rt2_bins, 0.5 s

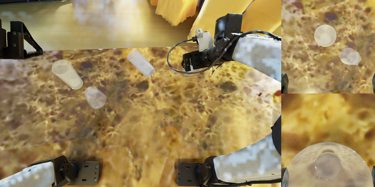R 425 -237 75, 47 12 -88, 25 -97 0, 98. L 275 275 306, 44 -2 -90, 0 -100 2, 98. Camera 68 -8 544, 40 0 -92, 1 -100 1

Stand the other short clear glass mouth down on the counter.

0 127 128 127 128 129 128 58 128 128 128 128 128 128 1
